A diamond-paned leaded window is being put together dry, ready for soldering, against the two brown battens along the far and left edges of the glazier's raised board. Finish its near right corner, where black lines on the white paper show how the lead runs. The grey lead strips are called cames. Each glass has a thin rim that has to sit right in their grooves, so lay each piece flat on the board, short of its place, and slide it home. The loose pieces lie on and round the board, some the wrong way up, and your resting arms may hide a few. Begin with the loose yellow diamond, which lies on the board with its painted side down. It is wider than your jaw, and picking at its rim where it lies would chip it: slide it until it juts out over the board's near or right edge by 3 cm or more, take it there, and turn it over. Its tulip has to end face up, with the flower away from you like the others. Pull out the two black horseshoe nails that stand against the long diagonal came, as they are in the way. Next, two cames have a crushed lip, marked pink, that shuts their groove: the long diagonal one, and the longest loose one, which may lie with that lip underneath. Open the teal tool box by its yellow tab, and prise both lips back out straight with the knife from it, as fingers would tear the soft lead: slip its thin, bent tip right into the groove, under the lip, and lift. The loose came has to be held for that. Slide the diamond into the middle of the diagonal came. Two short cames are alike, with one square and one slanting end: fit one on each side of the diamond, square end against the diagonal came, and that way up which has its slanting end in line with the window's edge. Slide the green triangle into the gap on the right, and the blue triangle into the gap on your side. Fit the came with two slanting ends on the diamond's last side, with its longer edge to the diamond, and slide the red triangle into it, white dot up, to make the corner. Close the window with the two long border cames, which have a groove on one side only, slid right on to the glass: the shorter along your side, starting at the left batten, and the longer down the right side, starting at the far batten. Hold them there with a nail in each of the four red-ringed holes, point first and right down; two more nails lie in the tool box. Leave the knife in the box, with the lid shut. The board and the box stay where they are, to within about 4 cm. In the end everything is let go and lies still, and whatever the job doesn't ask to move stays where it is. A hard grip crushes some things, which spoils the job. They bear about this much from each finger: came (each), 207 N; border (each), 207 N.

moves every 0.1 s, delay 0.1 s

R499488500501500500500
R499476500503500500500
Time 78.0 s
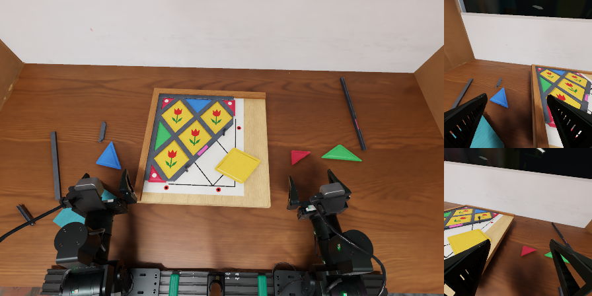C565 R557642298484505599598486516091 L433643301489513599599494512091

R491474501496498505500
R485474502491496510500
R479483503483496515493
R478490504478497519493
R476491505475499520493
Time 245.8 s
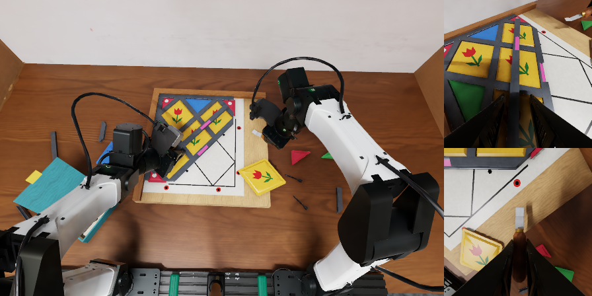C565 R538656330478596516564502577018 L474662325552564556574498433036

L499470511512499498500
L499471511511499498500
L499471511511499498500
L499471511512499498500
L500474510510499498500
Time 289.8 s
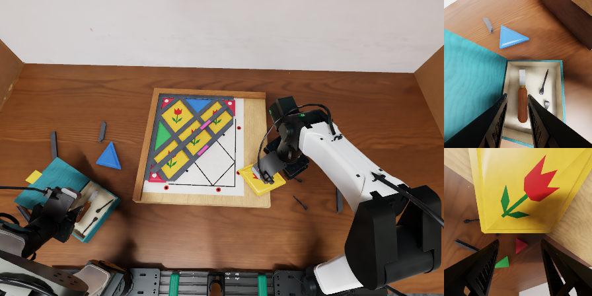C565 R548665315507600505441500581064 L403674287513575565588521458029

L500494499500500504500
L499497499
L500498499
L500498499
L500498499
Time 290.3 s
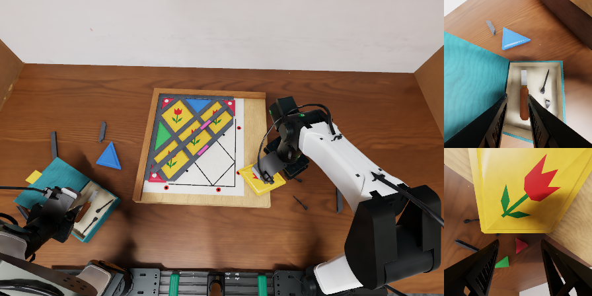C565 R548665315507600505441500581064 L403672287510574566588524459029

hold
hold
hold
hold
R495500496499501502500
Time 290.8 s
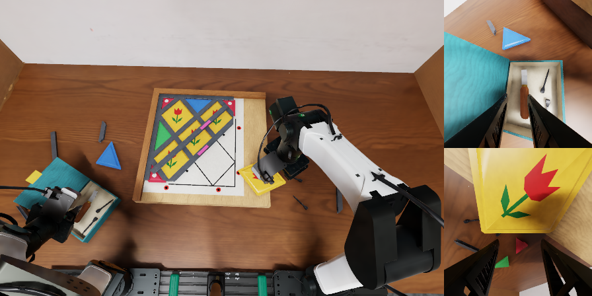C565 R548665315507600505441500581064 L403672286509575566588525459029

R490501492497502503500
R487502488495511505500
R485502484494519507500
R481502484495526506500
R480501483495529505500
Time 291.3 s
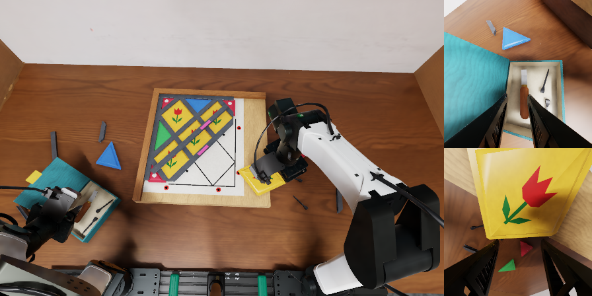C565 R547666312506600500452502587064 L403672286509575566588525459029

R478501483497530501500
R478501484499531498500
R478501485501532497500
R480501486501533497500
R486501490501524499500
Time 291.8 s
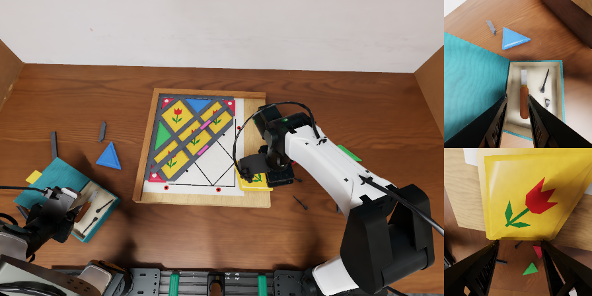C565 R541666307508600497485504599064 L403672286509575566588525459029

R492501493500515500500
R495502495499508501500
R495502495499504501500
R495502496
R495502496
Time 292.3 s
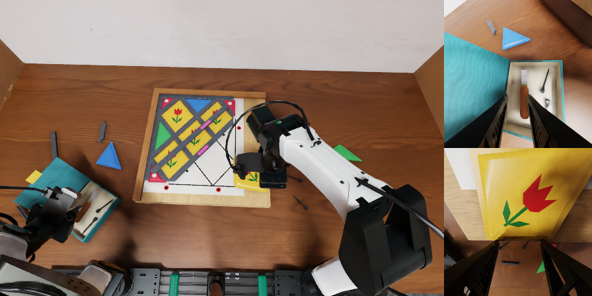C565 R539665305509600497503503600064 L403672286509575566588525459029

R495502496
R496502496
R497502497
R498502497
R499502497
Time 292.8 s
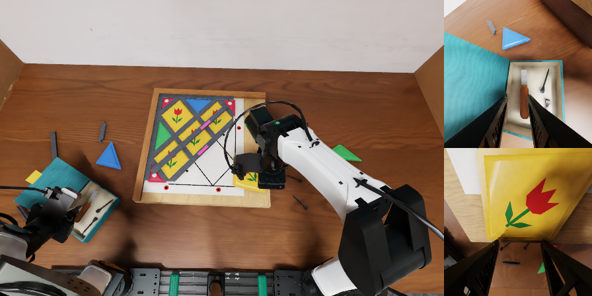C565 R538665305509600497503503600064 L403672286509575566588525459029

R500501498
R500501498
R500501498
R499501498
R500501498
R500501498
R500501498
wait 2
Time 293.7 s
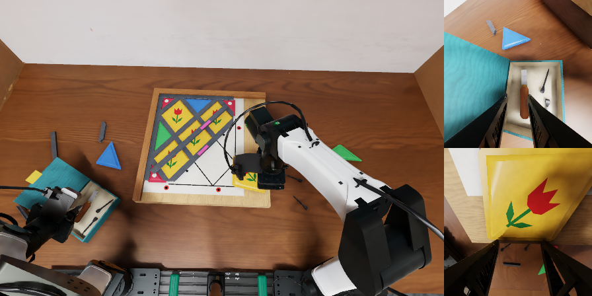C565 R538666304508600496503504600064 L403672286509575566588525459029

hold
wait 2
R494500501501499502500 L500484501503500505500
R487501501502499504500 L500468501505500509500
R480500500502499506500 L498455501506500514500
R475500500502500508500 L494451503507500515500
